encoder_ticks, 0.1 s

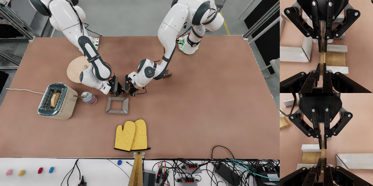R joints 33 28 -1 -119 79 146 -126, 488 -121 56, 0 64 -77, 100 -1 0, 10. L joints -57 45 10 -91 -43 148 74, 489 -66 56, -1 -42 -91, -100 0 1, 10. Camera 828 28 931, -35 -1 -94, 0 100 -1
2423,2371,2033,690,2942,3708,618,10,1403,2564,2157,1016,1556,3729,2891,10

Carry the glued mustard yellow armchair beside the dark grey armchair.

2425,2375,2031,691,2938,3713,621,26,1403,2564,2157,1016,1556,3729,2891,26
